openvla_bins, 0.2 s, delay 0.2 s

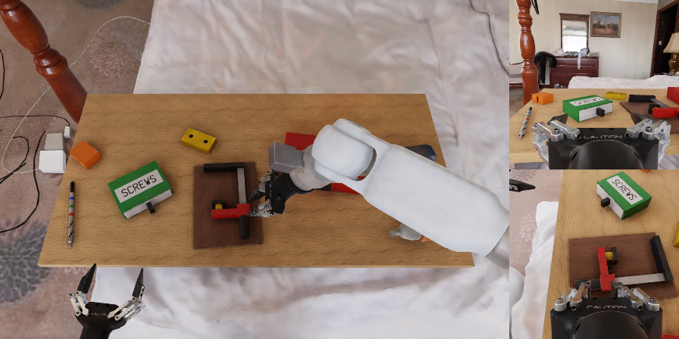R -10 85 842, -52 40 76, 3 -88 48, 33. L -279 199 777, 12 -80 59, 99 7 -10, 101. Camera 987, -1 -50 -87

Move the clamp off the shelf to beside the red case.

125 128 133 127 129 123 80 128 128 128 128 128 128 255
